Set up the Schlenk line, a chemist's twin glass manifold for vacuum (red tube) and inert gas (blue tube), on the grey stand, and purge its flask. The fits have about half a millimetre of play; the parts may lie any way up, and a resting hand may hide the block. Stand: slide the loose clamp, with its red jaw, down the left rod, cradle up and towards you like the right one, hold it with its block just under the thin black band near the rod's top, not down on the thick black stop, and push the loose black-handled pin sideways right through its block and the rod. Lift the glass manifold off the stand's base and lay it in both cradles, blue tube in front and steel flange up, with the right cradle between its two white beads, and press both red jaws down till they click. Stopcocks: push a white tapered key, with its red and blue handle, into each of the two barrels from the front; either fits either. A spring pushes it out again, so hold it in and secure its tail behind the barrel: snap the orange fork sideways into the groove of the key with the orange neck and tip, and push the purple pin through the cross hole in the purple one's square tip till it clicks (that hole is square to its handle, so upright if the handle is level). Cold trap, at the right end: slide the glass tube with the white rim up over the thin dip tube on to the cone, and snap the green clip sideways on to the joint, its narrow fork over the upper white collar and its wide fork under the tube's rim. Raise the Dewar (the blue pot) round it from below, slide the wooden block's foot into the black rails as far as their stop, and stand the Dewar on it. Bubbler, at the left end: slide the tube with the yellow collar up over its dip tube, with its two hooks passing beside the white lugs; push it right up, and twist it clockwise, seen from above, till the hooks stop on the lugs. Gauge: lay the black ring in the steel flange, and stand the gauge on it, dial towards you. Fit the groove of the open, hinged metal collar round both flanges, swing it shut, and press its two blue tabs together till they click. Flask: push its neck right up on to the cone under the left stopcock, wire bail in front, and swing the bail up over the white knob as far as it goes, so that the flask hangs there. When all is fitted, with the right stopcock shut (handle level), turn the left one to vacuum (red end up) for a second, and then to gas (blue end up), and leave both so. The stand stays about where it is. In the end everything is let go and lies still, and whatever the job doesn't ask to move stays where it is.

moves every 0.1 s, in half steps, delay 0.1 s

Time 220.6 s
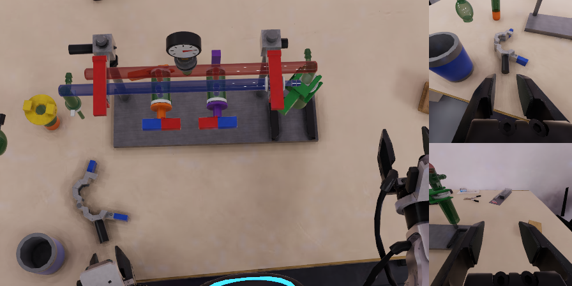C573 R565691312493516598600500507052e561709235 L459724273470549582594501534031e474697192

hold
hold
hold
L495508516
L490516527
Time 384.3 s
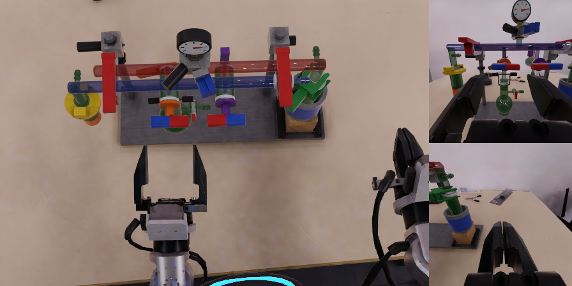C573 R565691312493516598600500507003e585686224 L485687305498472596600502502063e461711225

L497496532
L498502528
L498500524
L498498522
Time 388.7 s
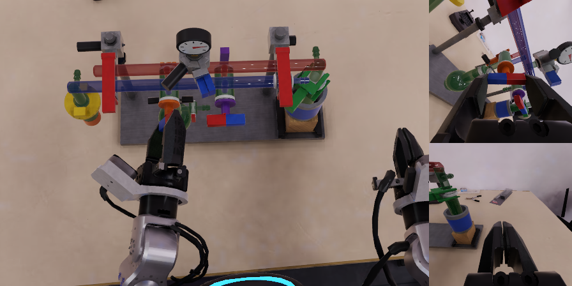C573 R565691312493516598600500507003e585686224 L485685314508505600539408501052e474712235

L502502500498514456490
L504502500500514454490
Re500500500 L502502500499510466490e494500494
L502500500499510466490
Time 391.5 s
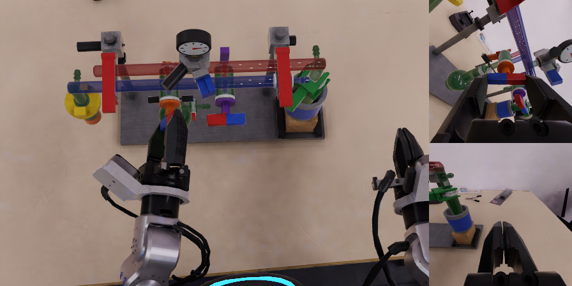C573 R565691312493516598600500507003e585686224 L485685314503504600555416502052e471712236

L496496500520478578490
L498494498522480578490
L498494498522482574490
L498494498522486572490
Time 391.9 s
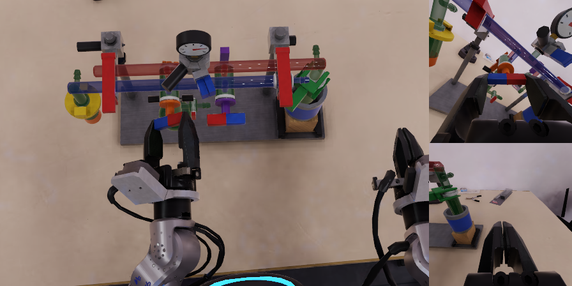C573 R565691312493516598600500507003e585686224 L485685314493491599586449501052e466711236

L498494498521490568490
L498494498521492566490
L500494500517494558490
L500494500516496553490
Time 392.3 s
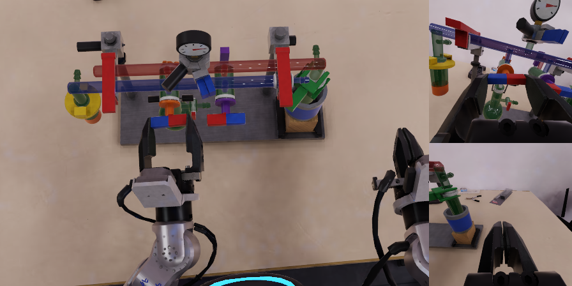C573 R565691312493516598600500507003e585686224 L485685314495478597598481501052e461710236

L498494500509498533490
L498496500505498516490
L498496500502498506490
L498496500
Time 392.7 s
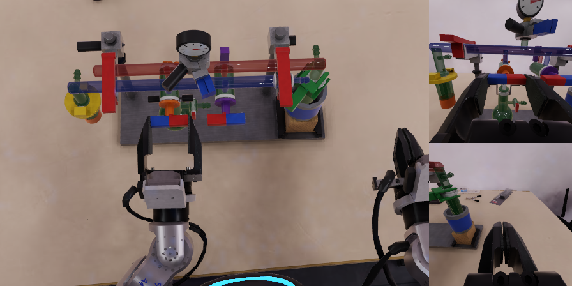C573 R565691312493516598600500507003e585686224 L485685314498473596600499502052e458709237

L498496500
L498496500
L496496500
L496496500
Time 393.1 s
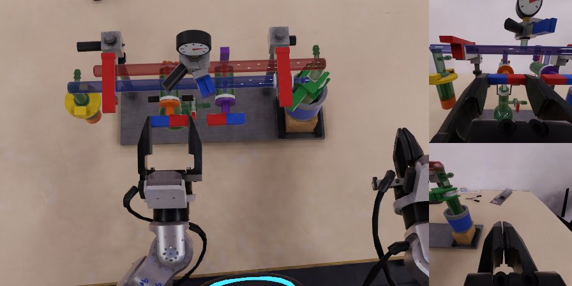C573 R565691312493516598600500507003e585686224 L485685314498473596600500502052e458709237

L498496500
L498496500
L498496500
L498496500
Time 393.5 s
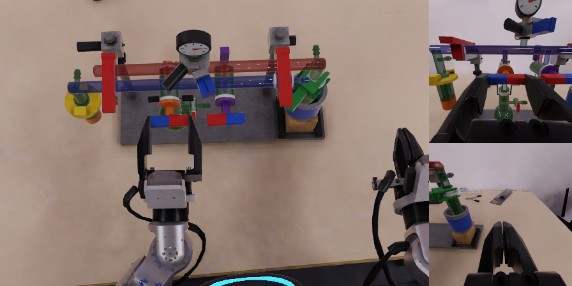C573 R565691312493516598600500507003e585686224 L485685314498473596600501502052e458709237

L498496500
L498498500502500498514
L500500500500500500512
L500502500500500500510
L502508502
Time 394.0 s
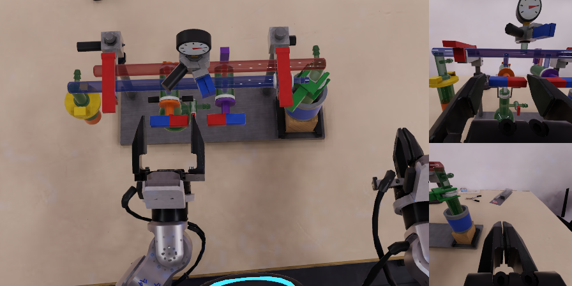C573 R565691312493516598600500507003e585686224 L485684314498472596600500502063e458709237

L502508500
L502508500
L502508500
L502508502
L502508502
L500506500
hold
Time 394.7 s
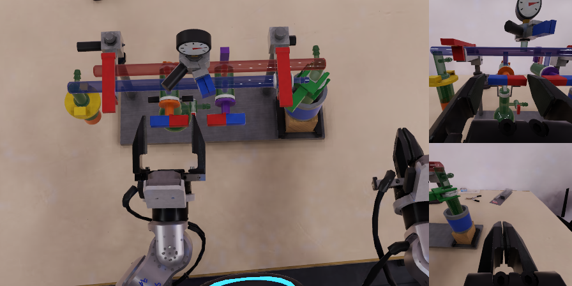C573 R565691312493516598600500507003e585686224 L485685314498473596600501502063e458709237

hold
hold
hold
L499506484
L500510470
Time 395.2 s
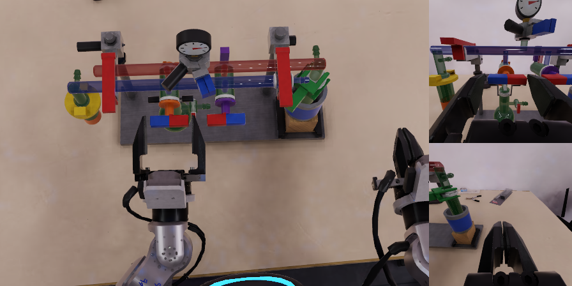C573 R565691312493516598600500507003e585686224 L485686314499474596600501502063e457709235

L501506464
L502496476
L502498480
L500500480
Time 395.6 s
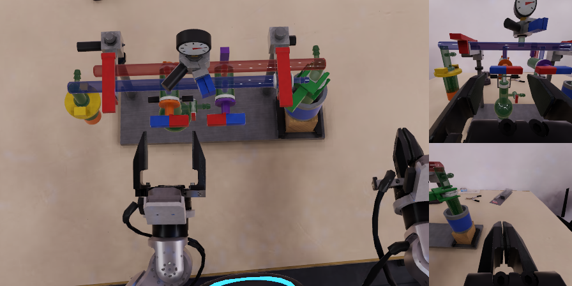C573 R565691312493516598600500507003e585686224 L485687309499474596600500501063e456709231

L500502480
L499500482
L501500482
L499500482
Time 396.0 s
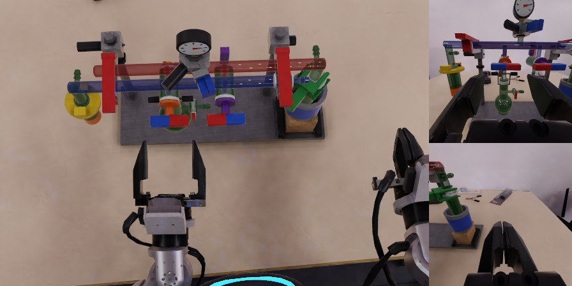C573 R565691312493516598600500507003e585686224 L485688306499474596600500501063e456709229

L501500484
L499500490
L500498494
hold
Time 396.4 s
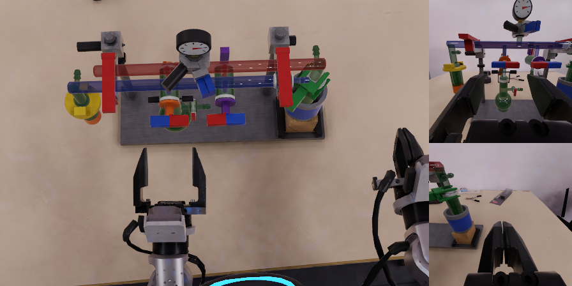C573 R565691312493516598600500507003e585686224 L485688304499473596600500501063e455709227

hold
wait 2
L498500500497504486460
L498500500494508473460
L496498502489512457475
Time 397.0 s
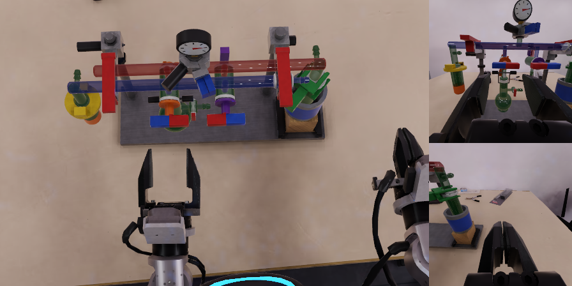C573 R565691312493516598600500507003e585686224 L485688304498474597600495500029e456709226

L498498502488514449494
L498498504487516441500
L498498504485518439500
L498498504485518437500
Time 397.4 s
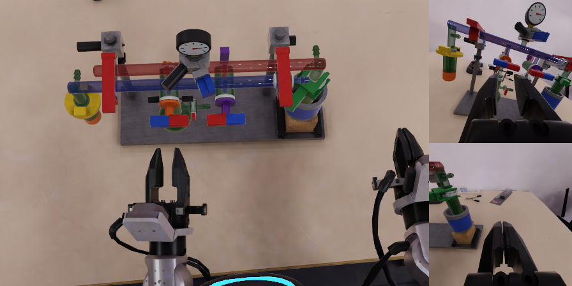C573 R565691312493516598600500507003e585686224 L484687304499481598594467495024e457710225

L498498502485518437500
L498498502487518439500
L498498502487518441500
L500498502487518439500
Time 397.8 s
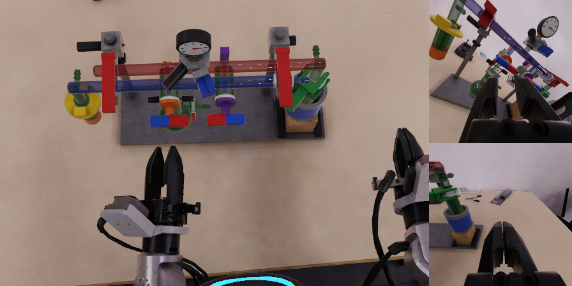C573 R565691312493516598600500507003e585686224 L484687304503489599576435491024e459710224

L500498502487518437500
L500498502487520437500
L500498502485520437500
L500498500485518439500
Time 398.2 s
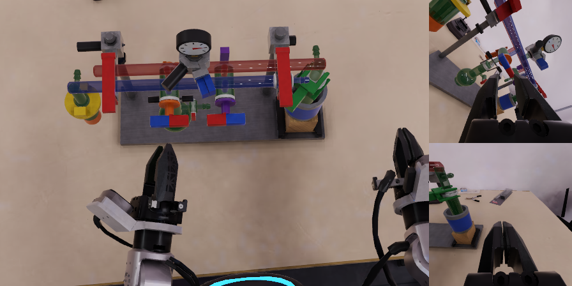C573 R565691312493516598600500507003e585686224 L484686305511495599541409491024e461711224

L500496500487518441500
L500498500490514449500
L500498502491512459500
L500498500492510469500
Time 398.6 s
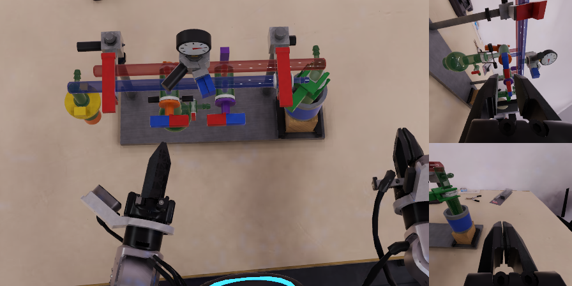C573 R565691312493516598600500507003e585686224 L483686305518498598511401496024e461711224

L502498500496508478500
L502500500497504488500
L502500500498502494500
hold
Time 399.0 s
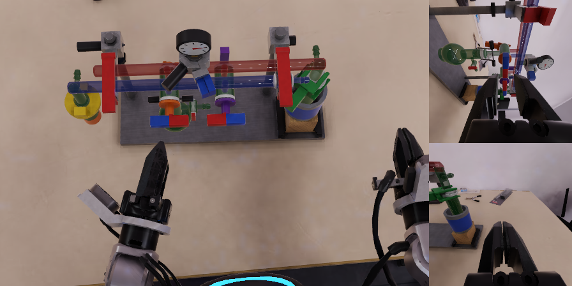C573 R565691312493516598600500507003e585686224 L483686305521498598503400497024e461711224

hold
hold
L505500516
L508498529
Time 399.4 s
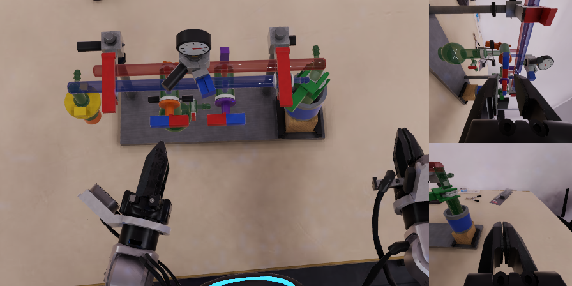C573 R565691312493516598600500507003e585686224 L484685305521497598502400497024e461711225

L507502533
L506508527
L504508522
L505506518
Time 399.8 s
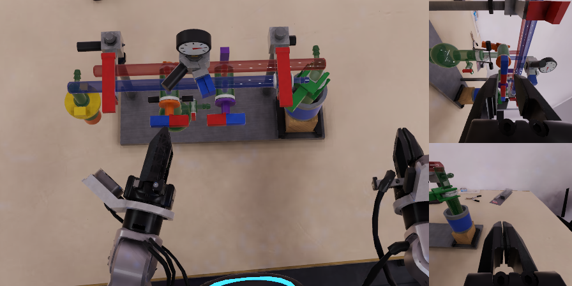C573 R565691312493516598600500507003e585686224 L485685310521498598501400497024e462711230

L505504518
L503502512
L503502512e517504511
L505502514e519504512
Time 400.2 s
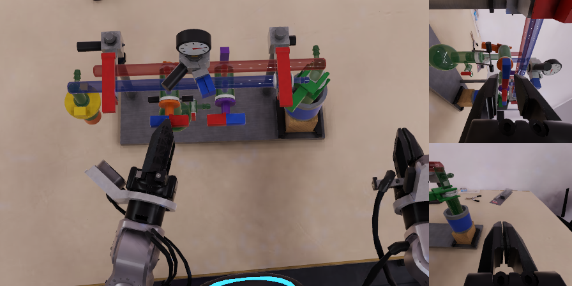C573 R565691312493516598600500507003e585686224 L485685313521498598501400498024e463711232

L503502512
L501502508
hold
hold
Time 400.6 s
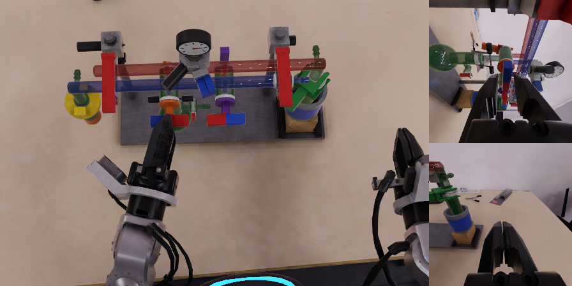C573 R565691312493516598600500507003e585686224 L485685314521498598500400498024e465712233

hold
L502500502498502502477
L502500500498502502477
L500500500500500500490
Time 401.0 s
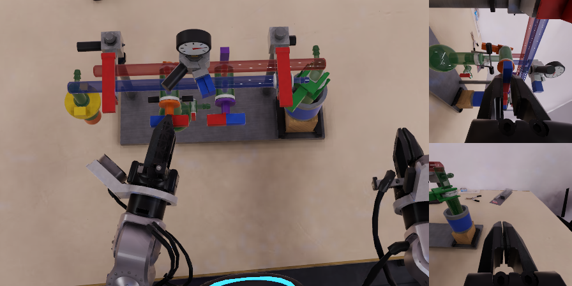C573 R565691312493516598600500507003e585686224 L485685314521499598501400499011e465712234

L500500500500500500490
L500500500500500500490
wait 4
L500500500499500516490
L500500500499498532490
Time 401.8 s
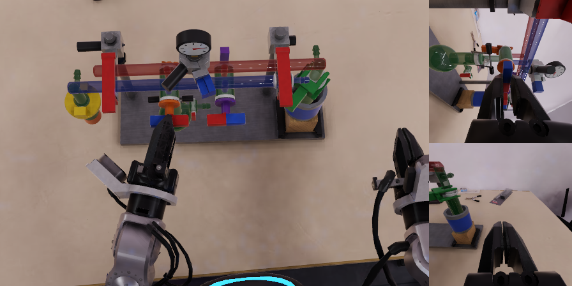C573 R565691312493516598600500507003e585686224 L485685314521499598502400499011e464711234

L500500500500496550490
L500502500500496556490
L498500500499494564490
L498500500501492566490
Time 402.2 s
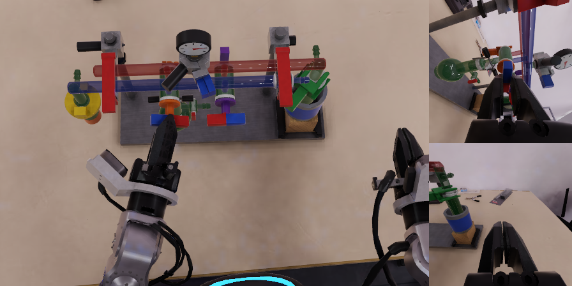C573 R565691312493516598600500507003e585686224 L486686314519507598535406500011e459709237

L498500498502490570490
L500500498506488575490
L498500500508488577490
L498500500510488577490
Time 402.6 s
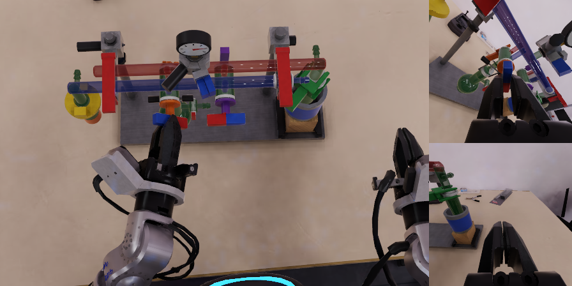C573 R565691312493516598600500507003e585686224 L486686314510511599572431500011e455706242

L498500500512488575490
L498498500512488573490
L498498500513490567490
L498498500515492563490
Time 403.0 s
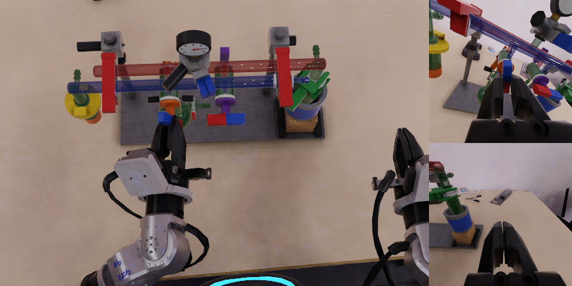C573 R565691312493516598600500507003e585686224 L485686314501507600593464501011e452704246

L498498500513494557490
L498496500514496553490
L498498500507498533490
L498496500505498514490
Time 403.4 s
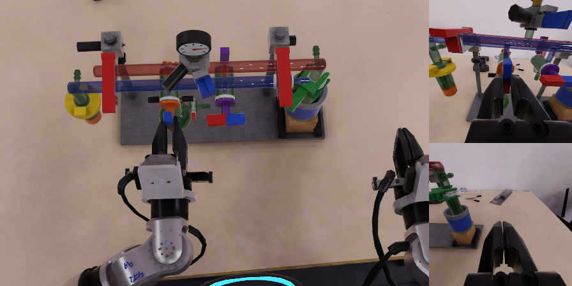C573 R565691312493516598600500507003e585686224 L485686314498498600600499502011e449701248

hold
hold
hold
L498498502
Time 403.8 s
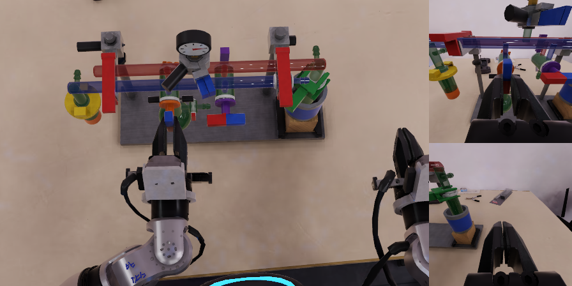C573 R565691312493516598600500507003e585686224 L485686314498498600600500502011e449700248

hold
hold
hold
hold
hold
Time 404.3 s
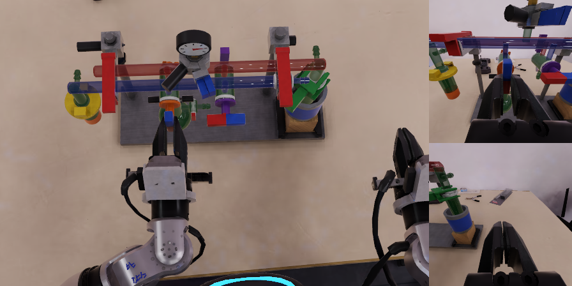C573 R565691312493516598600500507003e585686224 L485686314498498600600500502011e449700248

hold
hold
L498498500500500500514
L498500500500500500512
L498500500500500500509
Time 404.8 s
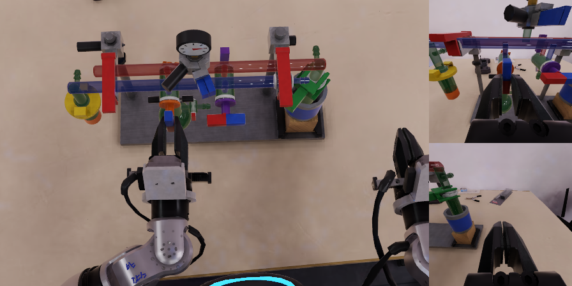C573 R565691312493516598600500507003e585686224 L485686314498498600600500502022e449701248

hold
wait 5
L501508484
L503514468
L502518450
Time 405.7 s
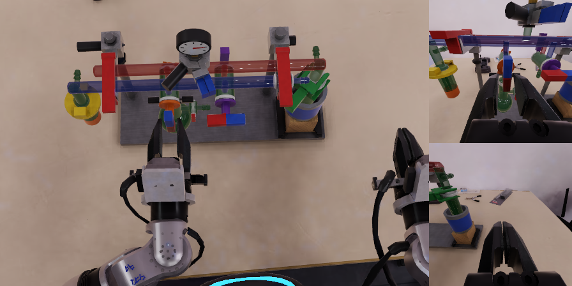C573 R565691312493516598600500507003e585686224 L485687313498499600600500502022e448701246

L503518442
L463518463492496499500
L425514490482492497500
L401510504478490494500
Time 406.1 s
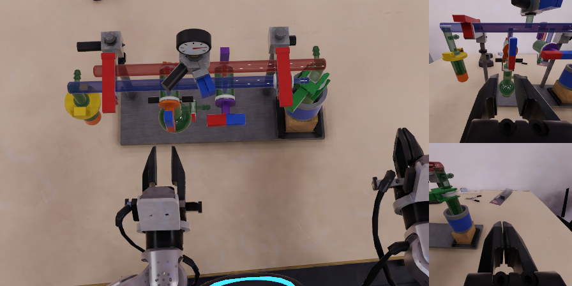C573 R565691312493516598600500507003e585686224 L480691305495502600600501505022e444700238

L399508504481490490500
L394504498487490491500
L386500493491492493500
L389492489496494496500e463416431
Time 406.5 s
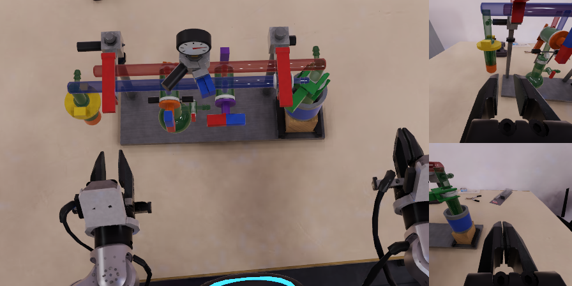C573 R565691312493516598600500507003e585686224 L459696304489518598599500511022e434688226

L393480489
L412472493508500499500
L424468496510502501500
L446468500512506505500
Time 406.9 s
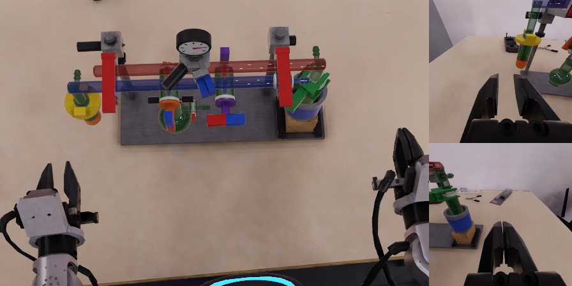C573 R565691312493516598600500507003e585686224 L443695301489519597599499512022e430677216

L456476498510506505500
L474482502508504505500
L484490501
L492496501
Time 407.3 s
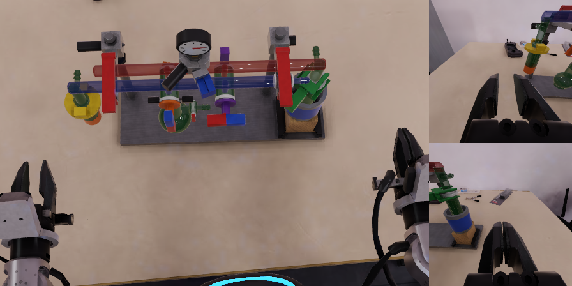C573 R565691312493516598600500507003e585686224 L439692301492515599600500508022e431675213

L492498499
L492500499
L492500499
L492500499
L494500500
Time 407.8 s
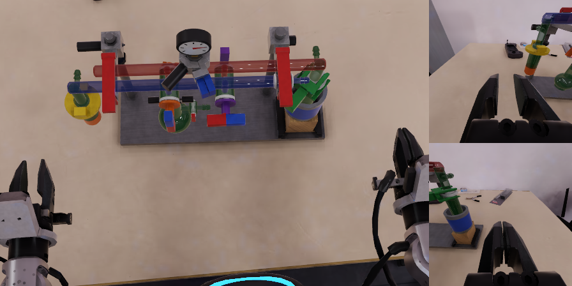C573 R565691312493516598600500507003e585686224 L438692301492515599600500508022e431675213

hold
hold
hold
hold
R500500500500500500540 L500500500500500500540
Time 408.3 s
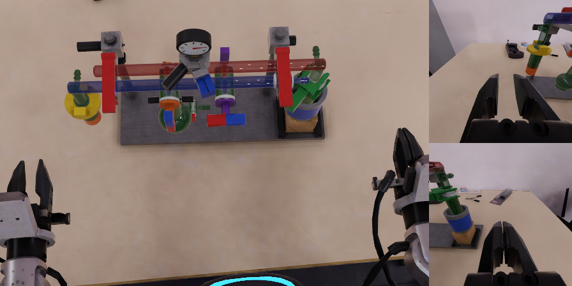C573 R565691312493516598600500507003e585686224 L438692301491515599600500509022e431675213

R500500500500500500540 L500500500500500500540
R500500500500500500540 L500500500500500500533
R500500500500500500533 L500500500500500500514
R500500500500500500521 L500500500500500500505
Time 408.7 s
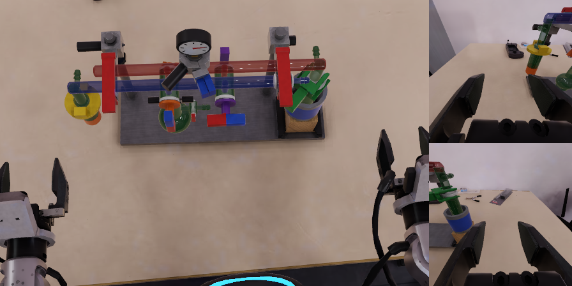C573 R565691312493516598600500507056e585686224 L438692301491515599600500509068e431675213

R500500500500500500508
hold
hold
hold
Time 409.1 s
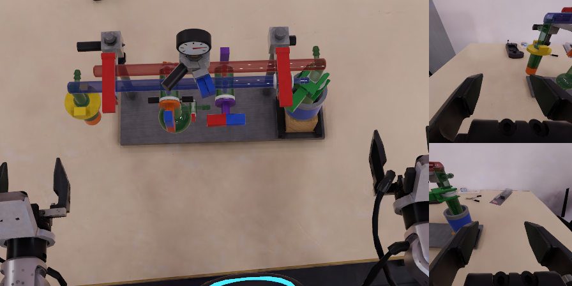C573 R565691312493516598600500507070e585686224 L438692301491515599600500509070e431675213

hold
hold
hold
hold
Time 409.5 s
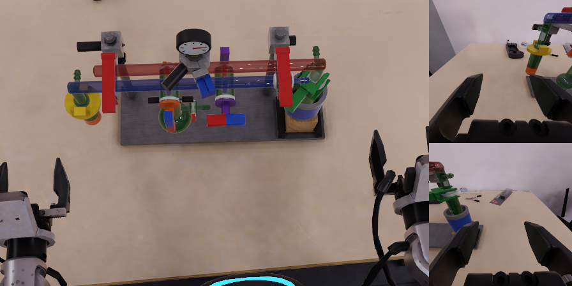C573 R565691312493516598600500507070e585686224 L438692301491515599600500509070e431675213

hold
hold
hold
hold
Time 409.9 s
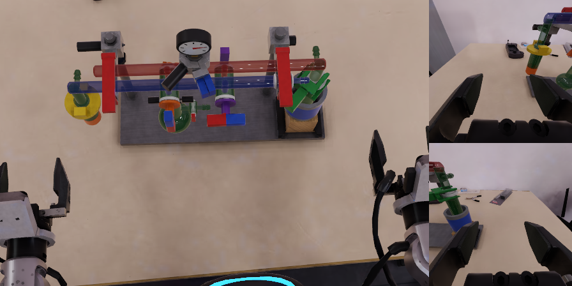C573 R565691312493516598600500507070e585686224 L438692301491515599600500509070e431675213

hold
hold
hold
hold
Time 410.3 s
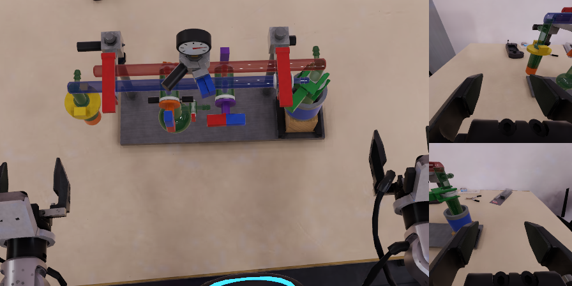C573 R565691312493516598600500507070e585686224 L438692301491515599600500509070e431675213

done
